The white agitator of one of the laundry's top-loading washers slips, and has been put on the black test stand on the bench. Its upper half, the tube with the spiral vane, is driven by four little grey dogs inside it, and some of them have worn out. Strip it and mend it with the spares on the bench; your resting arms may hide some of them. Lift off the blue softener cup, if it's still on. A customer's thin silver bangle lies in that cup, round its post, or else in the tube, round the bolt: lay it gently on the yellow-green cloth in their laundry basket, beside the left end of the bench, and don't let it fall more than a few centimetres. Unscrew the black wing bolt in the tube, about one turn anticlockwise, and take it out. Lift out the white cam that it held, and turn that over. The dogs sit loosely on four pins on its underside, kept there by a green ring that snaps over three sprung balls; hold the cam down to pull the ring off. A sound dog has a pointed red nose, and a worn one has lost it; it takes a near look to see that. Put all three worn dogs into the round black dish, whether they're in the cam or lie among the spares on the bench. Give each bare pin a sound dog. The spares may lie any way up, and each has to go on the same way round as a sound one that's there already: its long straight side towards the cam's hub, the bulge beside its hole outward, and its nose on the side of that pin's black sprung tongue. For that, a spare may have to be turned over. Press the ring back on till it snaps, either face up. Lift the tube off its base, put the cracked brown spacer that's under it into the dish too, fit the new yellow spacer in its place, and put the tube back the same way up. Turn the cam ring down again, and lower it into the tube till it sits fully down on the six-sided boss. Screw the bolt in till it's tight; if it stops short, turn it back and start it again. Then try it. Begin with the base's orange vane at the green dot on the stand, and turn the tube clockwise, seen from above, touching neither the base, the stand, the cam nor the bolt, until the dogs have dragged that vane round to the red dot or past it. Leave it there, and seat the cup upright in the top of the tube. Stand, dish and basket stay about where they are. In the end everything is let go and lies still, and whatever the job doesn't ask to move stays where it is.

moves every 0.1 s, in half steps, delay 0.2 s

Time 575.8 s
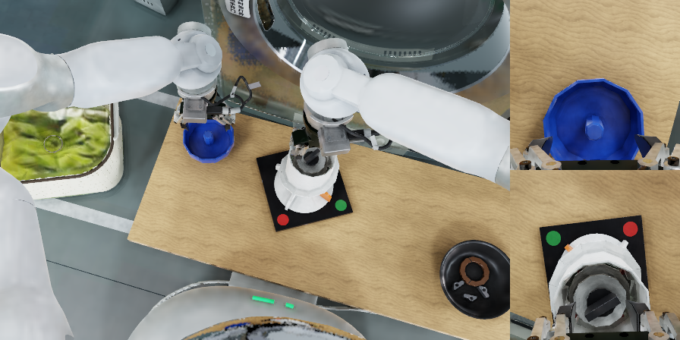C571 R526738338498600500402498478049e590624287 L472767364501600500400501501082e416636319

R526504490498394490500e399394508
R530502487498388490500e435438502
R526500486496388491500e457462499
R518500488496390493500e466474501
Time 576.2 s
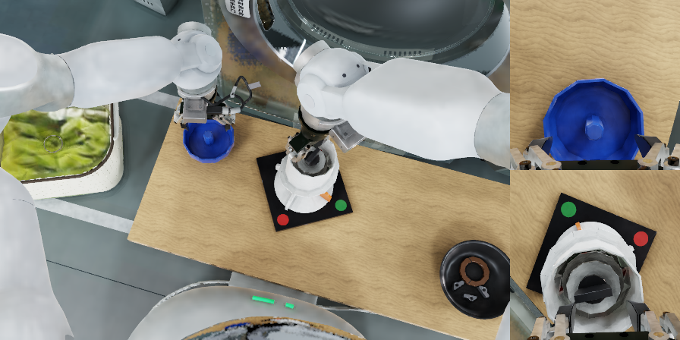C571 R524738340497600502427499432050e576604289 L472767364501600500400501501082e416636319

R510500490497394495500
R507500494499404496500
R504500499500414498500e496500501
R500500500500418500500e508506500
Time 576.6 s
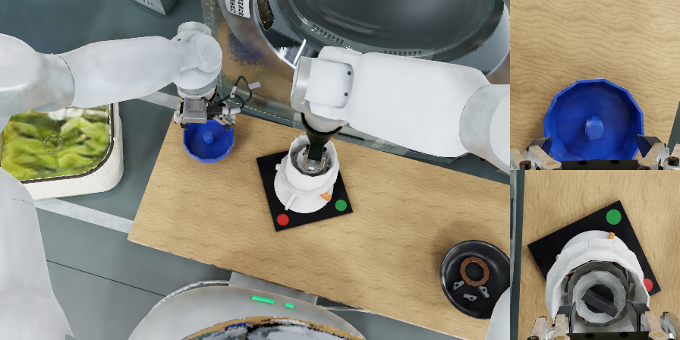C571 R526738338500600500492500400050e570599290 L472767364501600500400501501082e416636319

R494498501500418502500
R496498501500418500500
R500500498500452498500e506506501
R498500498498488500500e511510502
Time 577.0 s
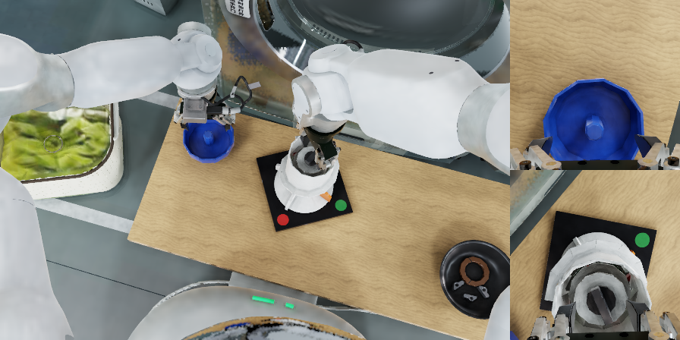C571 R526738338500600500553500415050e569598290 L472767364501600500400501501082e416636319

R494500499
R497498503
R496500501
hold
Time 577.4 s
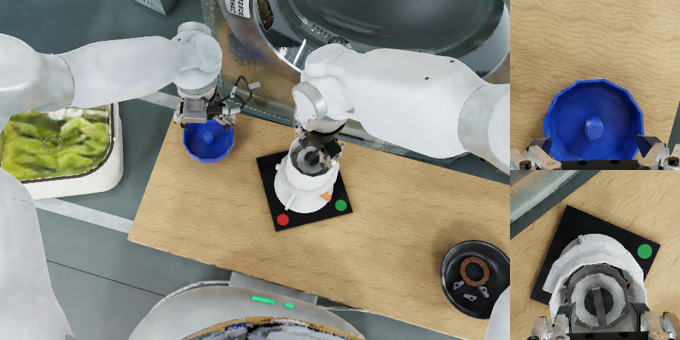C571 R527738338501600500563499423050e569599290 L472767364501600500400501501082e416636319

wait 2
R498500500500500500494
R500500500500500500494
R500500500500500500488
R500500500500500500488
R500500500500500500488
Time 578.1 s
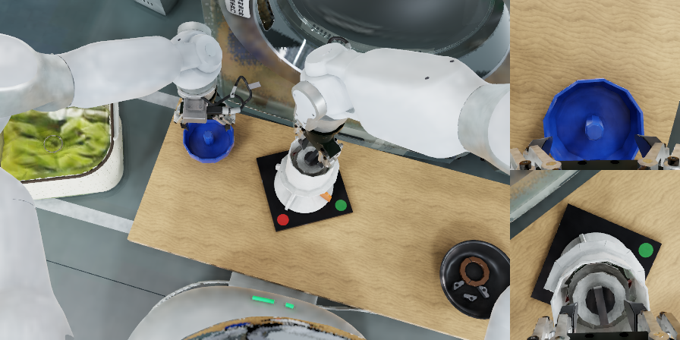C571 R526738338500600500563500422044e569599290 L472767364501600500400501501082e416636319

R500500500500500500488
R500500500500500500488
R500500500500500500488
R500500500500500500488
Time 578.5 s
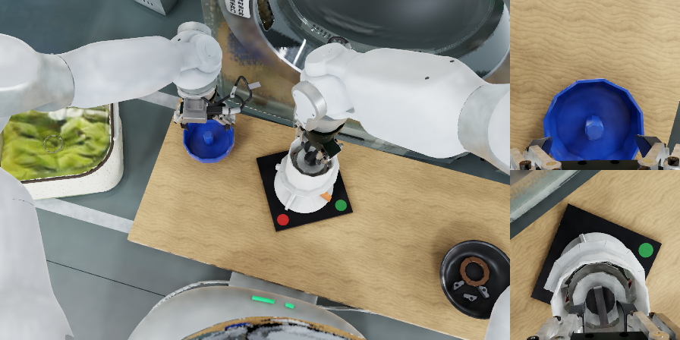C571 R526738338500600500563500422028e569599290 L472767364501600500400501501082e416636319

R500500500500500500488
R500500500500500500490
R500500500500500500492
R500500500500500500494
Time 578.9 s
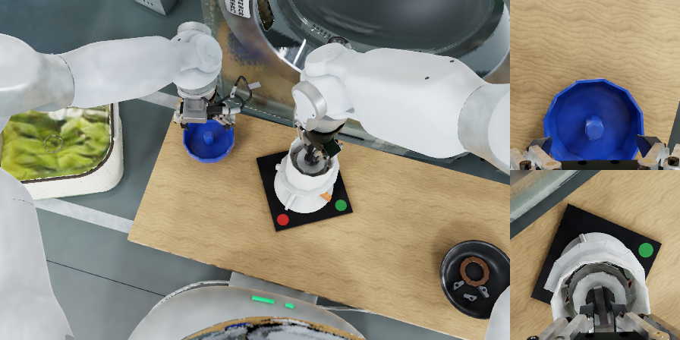C571 R526738338500600500563500422012e569599290 L472767364501600500400501501082e416636319

R500500500500500500495
R500500500500500500495
R500500500500500500495
R500500500500522500504
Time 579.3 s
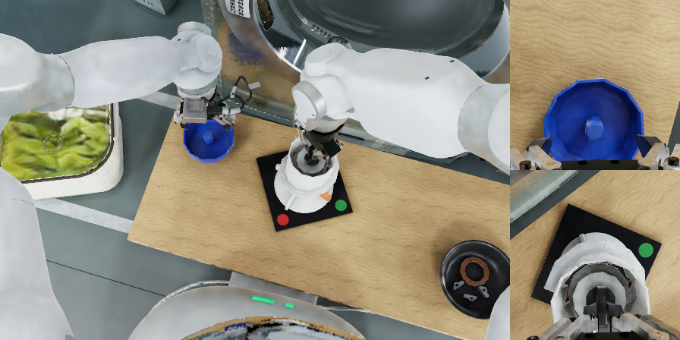C571 R526738338500600500563500422008e570600290 L472767364501600500400501501082e416636319

R500500500500544500500
R500500500500550500500e543530499
R500500500500550500500e553540499
R498498498500552502500
R500498500500550502500
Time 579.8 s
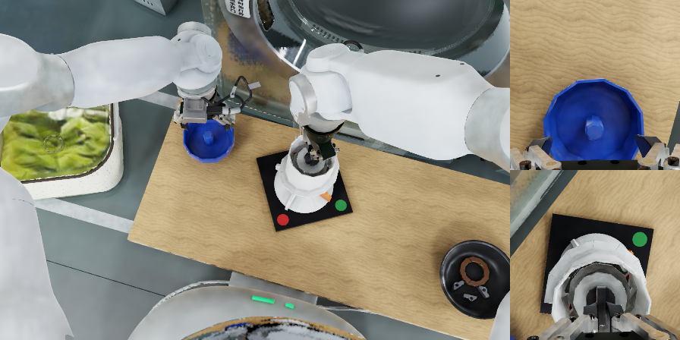C571 R526738338501600500538500407008e573603290 L472767364501600500400501501082e416636319

R500500500500548500500
R500500500500550500500e530530497
R500500500500550500500e528528496
R500500500500550502500
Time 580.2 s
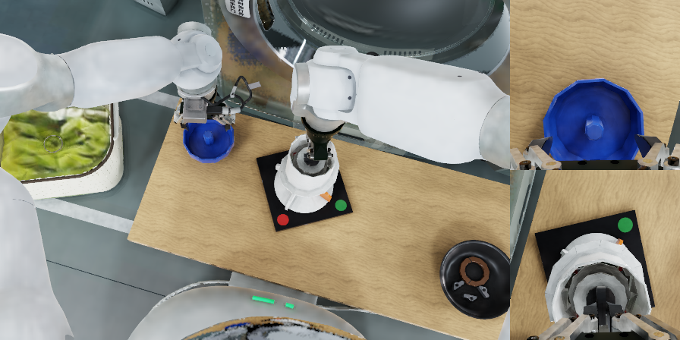C571 R526738339501600500501500400008e579607289 L472767364501600500400501501082e416636319

R500500500500550500500
R500500498500550500500e454448504
R504500499501548496500
R503500497499546496500
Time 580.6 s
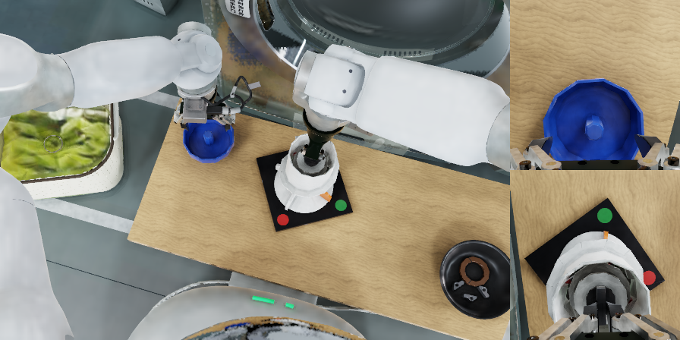C571 R527739339499600500463499407008e581609289 L472767364501600500400501501082e416636319

R502500498500546498500
R502500498500548498500
R502500498500548498500
R502500498500548498500
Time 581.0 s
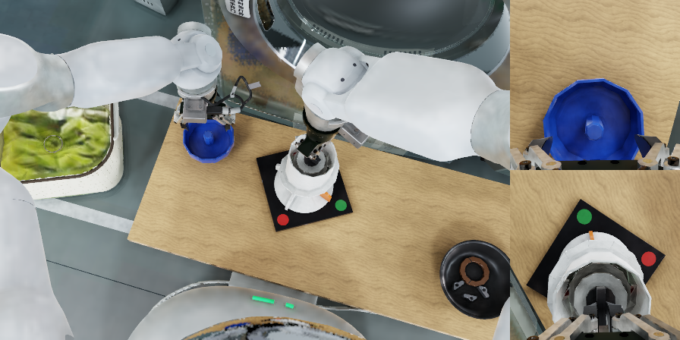C571 R527739339499600500431499427008e574603290 L472767364501600500400501501082e416636319

R500500498500548498500
R500500498500546498500
R502500498500526500500e512508499
Re518512498
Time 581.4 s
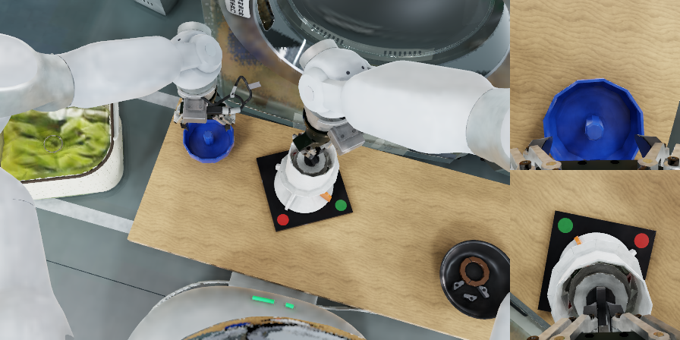C571 R527739339500600500409500458008e573602290 L472767364501600500400501501082e416636319

hold
hold
hold
R500500498500508498500
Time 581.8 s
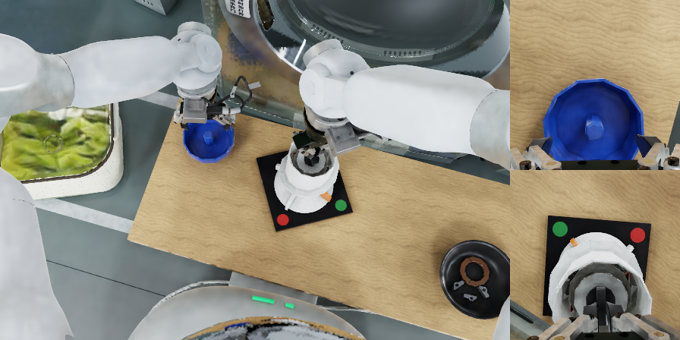C571 R527739339499600500407499464008e574603290 L472767364501600500400501501082e416636319

R500500498500518498500
R500500498500510500500e512512499
Re516512499
hold
hold
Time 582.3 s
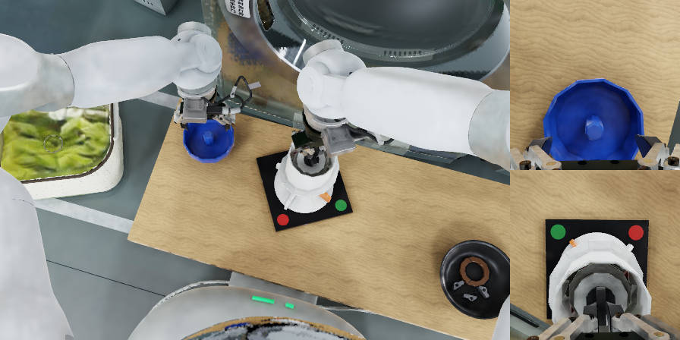C571 R527739339500600500404500471008e574603290 L472767364501600500400501501082e416636319

hold
R500500498500500500517
R500500500500500500517
R500500500500502500513
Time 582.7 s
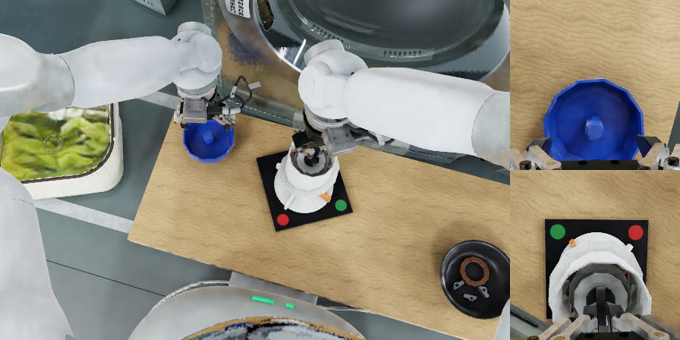C571 R527739339500600500404500471009e575603290 L472767364501600500400501501082e416636319

hold
hold
hold
hold
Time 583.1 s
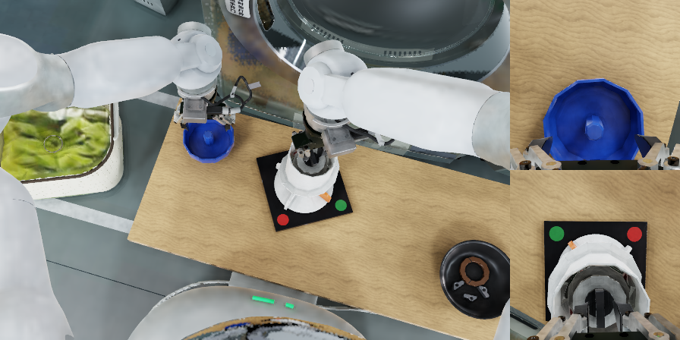C571 R527739338500600500404500471023e576603289 L472767364501600500400501501082e416636319

R500484502
R500470500
R498468500
R493476497e521508495
R476480491500502500500e516514500
R452480486498508502500
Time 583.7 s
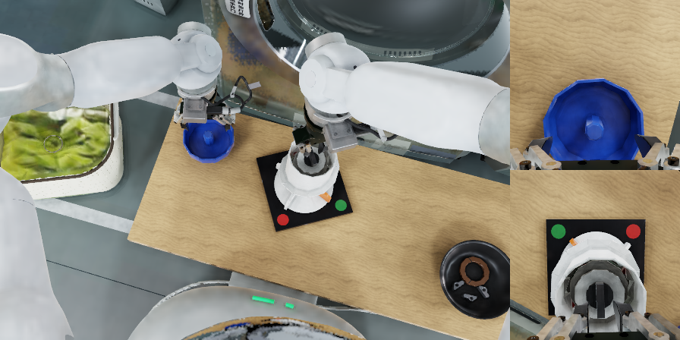C571 R527734339500600500404500472023e576601288 L472767364501600500400501501082e416636319

R444492486498508502500
R453502490e492526512
R470504492500502500500e508536508
R479512496
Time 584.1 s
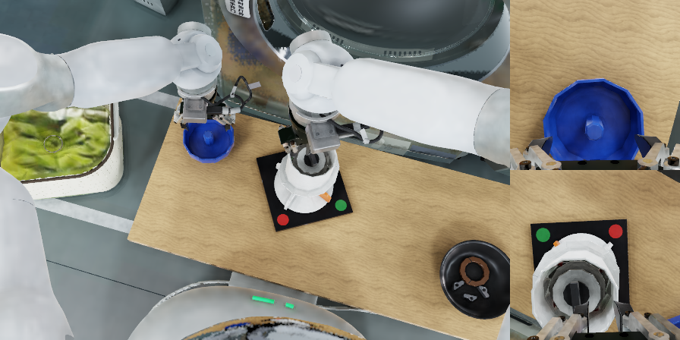C571 R520732337500600500403500476023e576602289 L472767364501600500400501501082e416636319

R490518500
R494522499e511540506
R496518499e515542505
R494514499
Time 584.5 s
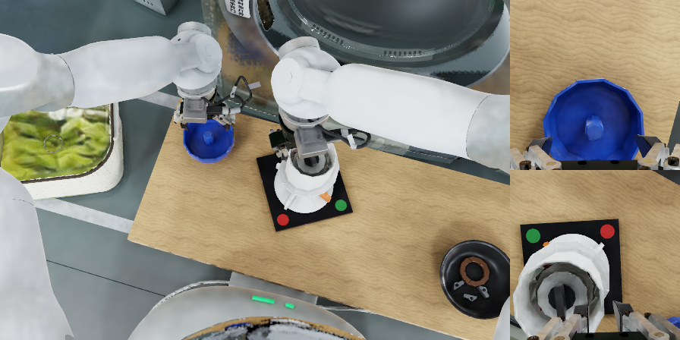C571 R517734336500600500403500477023e577608290 L472767364501600500400501501082e416636319

R498512502
R498514500
R498516500e513534501
R498510500e513530501
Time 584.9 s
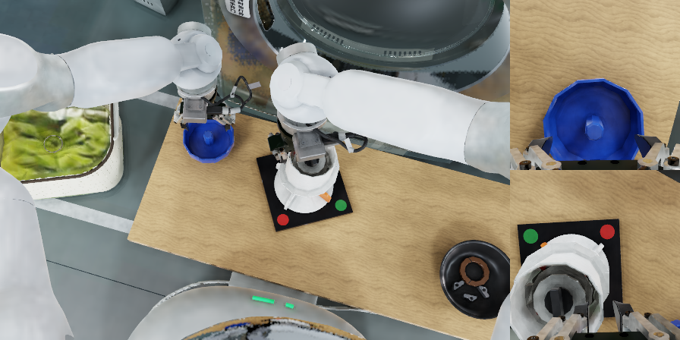C571 R516737336500600500403500477023e579613291 L472767364501600500400501501082e416636319

R496502499
R498496502
hold
hold
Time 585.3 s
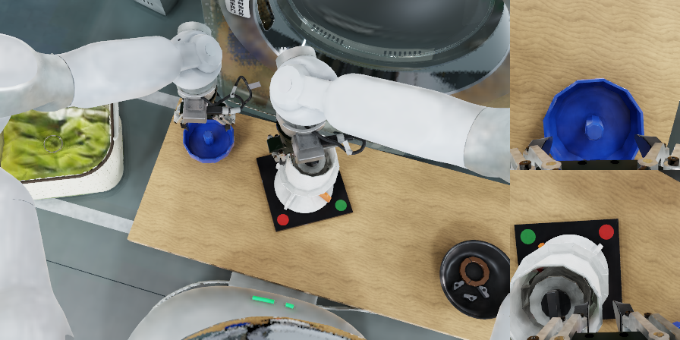C571 R516739336499600500403499477023e580617291 L472767364501600500400501501082e416636319

R500500500500500498477
R500500500500500500477
R498500498500500500486
hold
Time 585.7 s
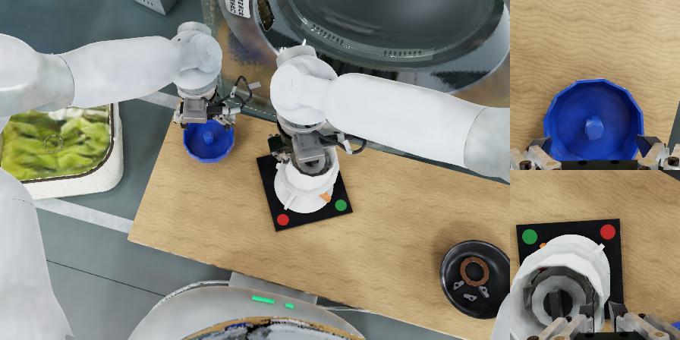C571 R516739336500600500403500478009e580617291 L472767364501600500400501501082e416636319

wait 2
R497500507500516500498
R497500513500532500498
R497500515500538500498
R499502515500538500498e512538499
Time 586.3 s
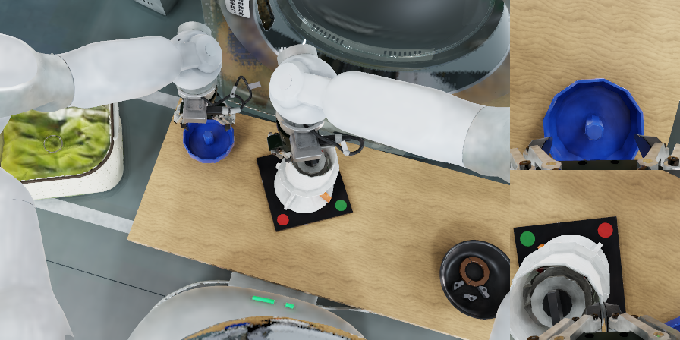C571 R516739337500600500401500486003e580618291 L472767364501600500400501501082e416636319

R500502516500538500498e518548498
R500500516500540502498
R502500518500540502498
R503500516500538502498
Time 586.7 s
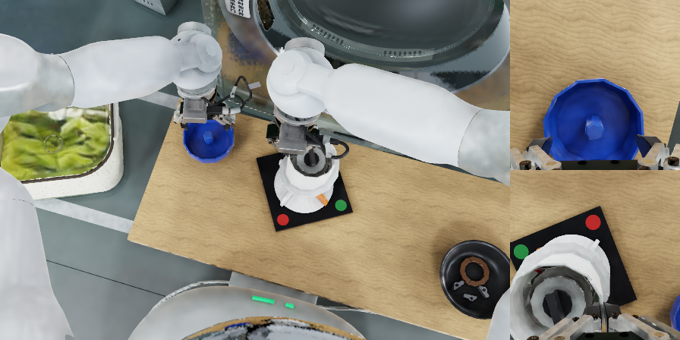C571 R516739339500600500401500514003e581623291 L472767364501600500400501501082e416636319

R505500515500538500498e512536497
R505500515498540500498e512540497
R505500515498540502498
R510500516500540502498
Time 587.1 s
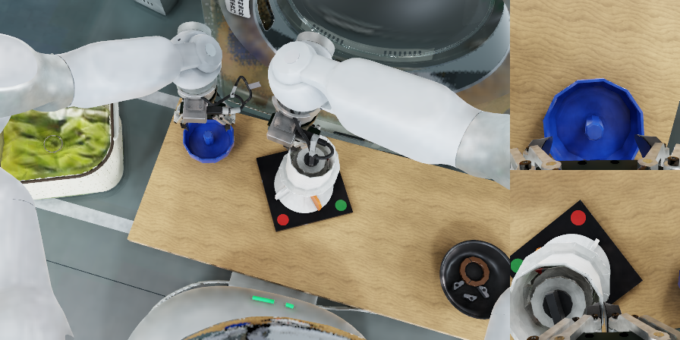C571 R517739342501600500409500540003e582627291 L472767364501600500400501501082e416636319

R509500514500540500498
R511500514500540500498
R511500512500538500498
R513500512500538502498
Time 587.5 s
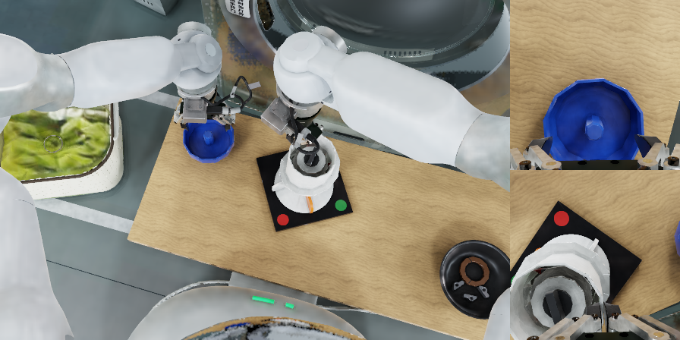C571 R519739345500600500424500565003e583630291 L472767364501600500400501501082e416636319

R515500511500540502498
R515500511500540500498
R514500509498538500498
R516500507498538500498
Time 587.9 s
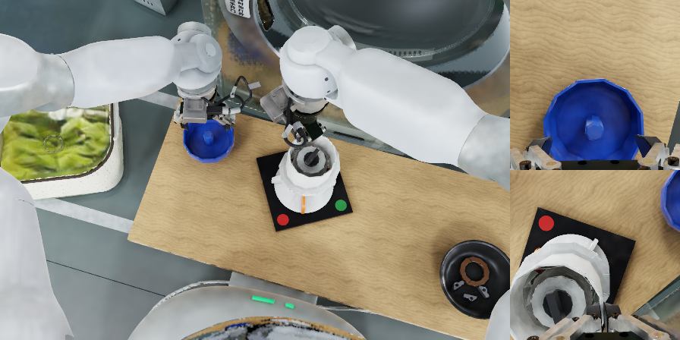C571 R521739347500600501445500584003e584632291 L472767364501600500400501501082e416636319

R516500507500540502498
R515502505500540502498
R517502504500540500498
R517502502500538500498
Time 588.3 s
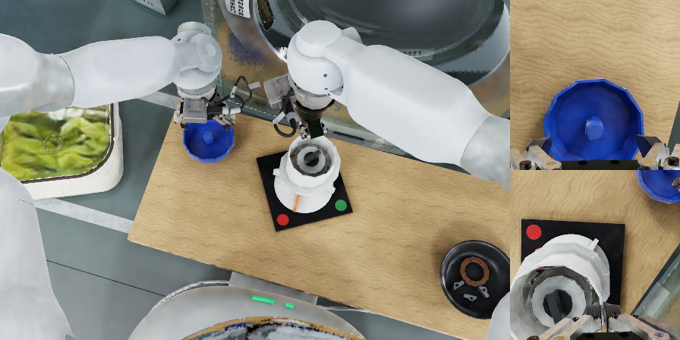C571 R523739348500600500470500596003e585633290 L472767364501600500400501501082e416636319

R511500502500522502498
R513500501498522502498
R515502501500534500498e470406513
R511502502500524500498e464396514
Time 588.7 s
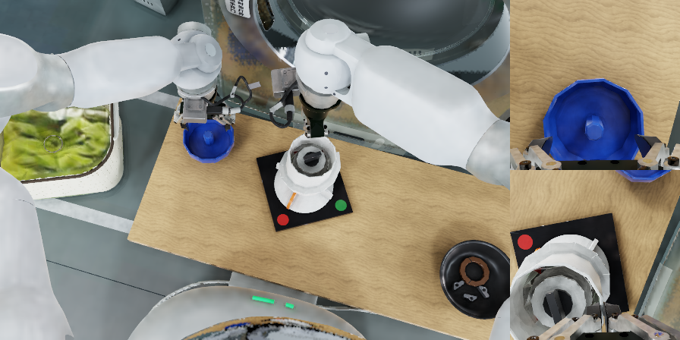C571 R526739349500600500492500600003e586633289 L472767364501600500400501501082e416636319

R522502499501526494498e442382515
R524502497501530494498
R520502498501518494498
R512502499499504496498
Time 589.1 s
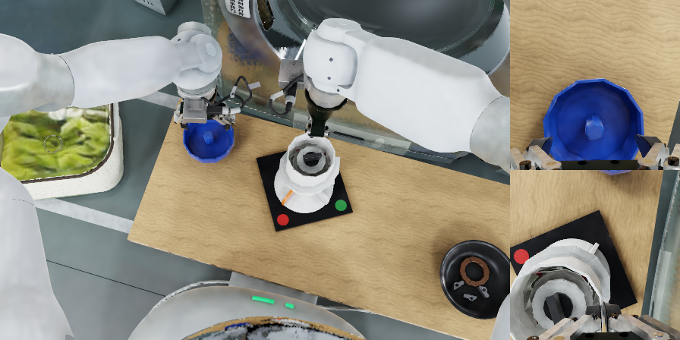C571 R527739349498600500514500599003e581618291 L472767364501600500400501501082e416636319

R504504499
R504504499
R504502499
R504502499
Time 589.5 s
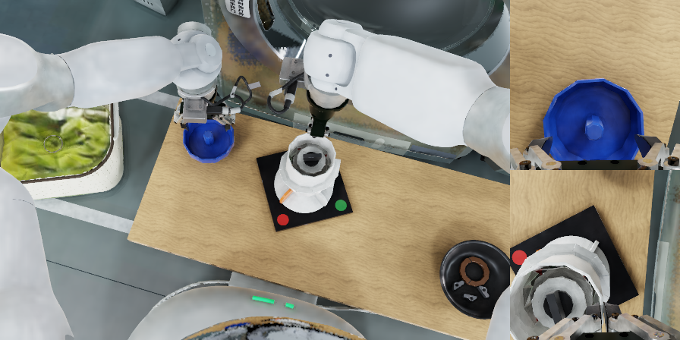C571 R528739349499600500519500598003e576612292 L472767364501600500400501501082e416636319

R504502499
R504502499
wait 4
R500500500500500500520 L498518500500500500460
R500500500500500500520 L498532500500500500460
R498500500500500500516 L496538499498500500470
R498500500500500500505 L496530501498498500489
Re486484501 L496518501
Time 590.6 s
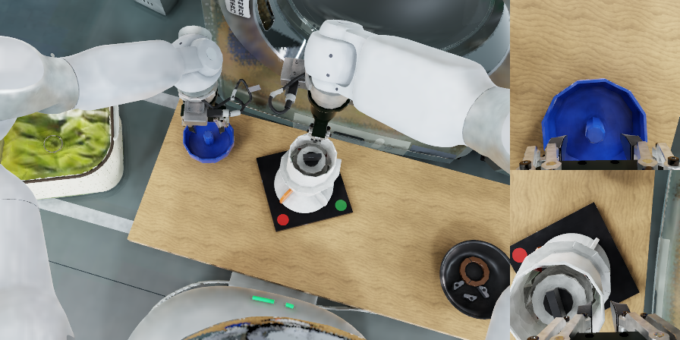C571 R529739348500600500519500598019e576612292 L472771364501600499400501502048e417638319

Re484482501 L498514500
R501498506 L500516500
L498518498
L498516498
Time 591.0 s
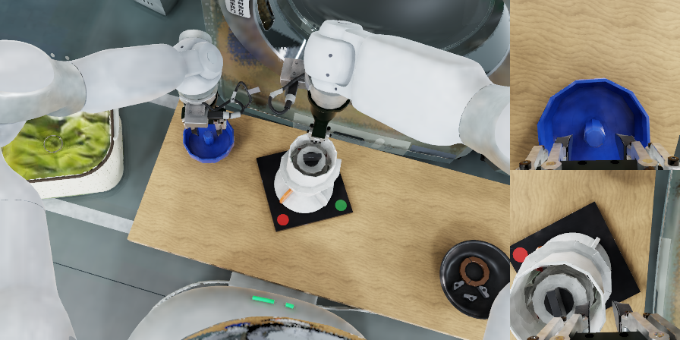C571 R529739348500600500519500598022e575611292 L472774364501600499400501501042e419640320

L498516500
L498516500
Re490486500 L496510499
Re490486500 L498504498
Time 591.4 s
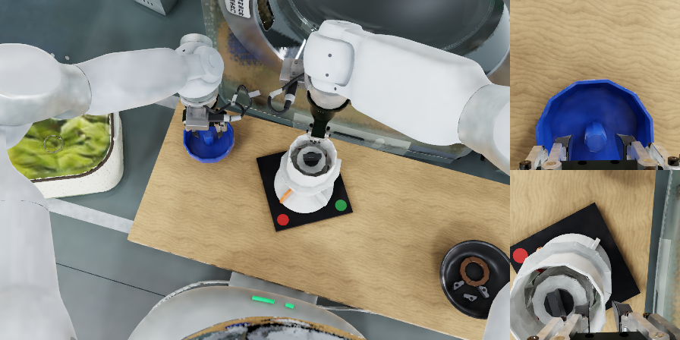C571 R529739348500600500519500598022e574611292 L472777364501600499400501501042e420642320

hold
hold
hold
L498502500500500502492
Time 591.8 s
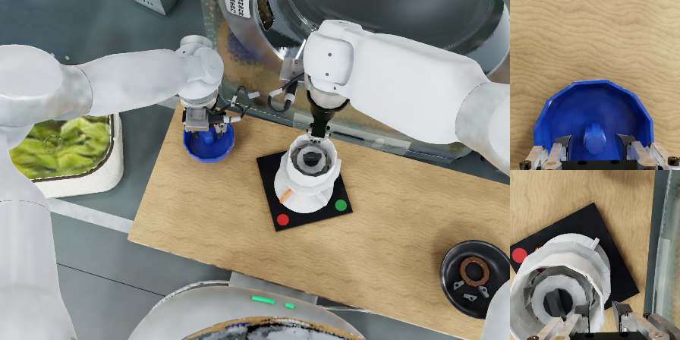C571 R529739349500600500519500598022e573610292 L471778364501600499400501501042e420643320

L498502500500500502492
L500502498500502500484
L498500498500500500484
L498500498500500500484
L500500500500500500484
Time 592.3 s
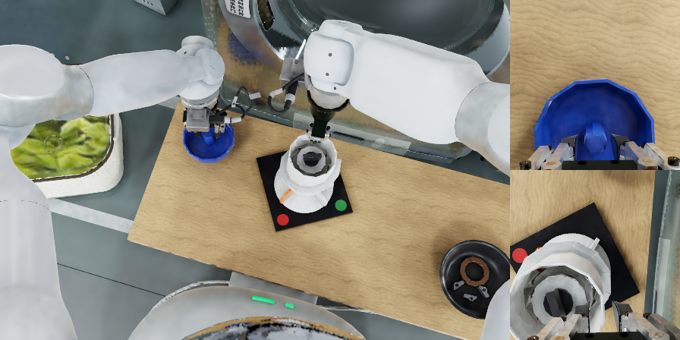C571 R529739348500600500519500598022e573609292 L471778364500600499400500501028e421643320

L500500500500500500486
L500500500500500500492
L500500500500500500492
L500500500500500500492
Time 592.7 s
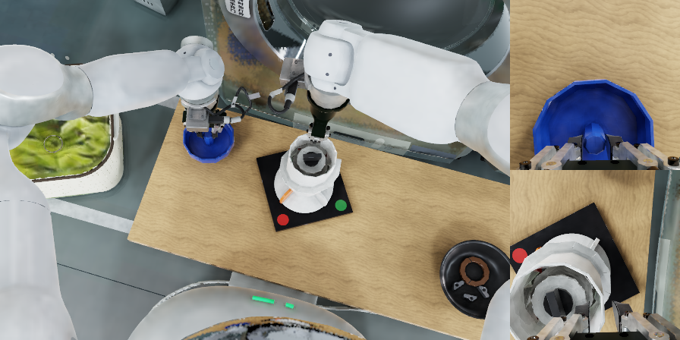C571 R529739348500600500519500598022e573609292 L471778364500600499400500501021e420643320

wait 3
R500480500 L500476500
R500460500 L500450500
R508460490500498500500 L507442503
R518470482500494500500 L515452501
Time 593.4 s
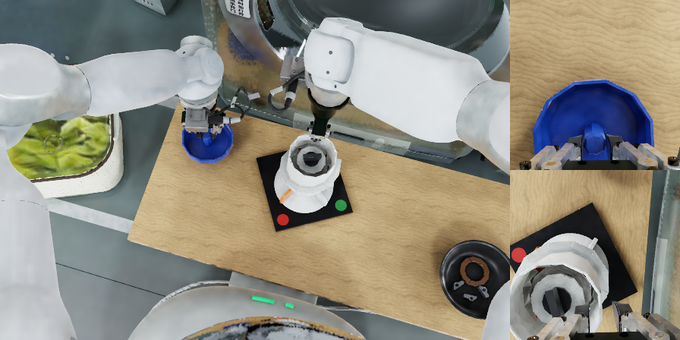C571 R529737349500600500519500598022e573608291 L471776364500600499400500501021e419641320

R534478470498490500500 L521446493502504498490
R545480463498486500500 L525432492
R548484465498488500500 L529434494
R552490458498486500500 L537438490500504500490
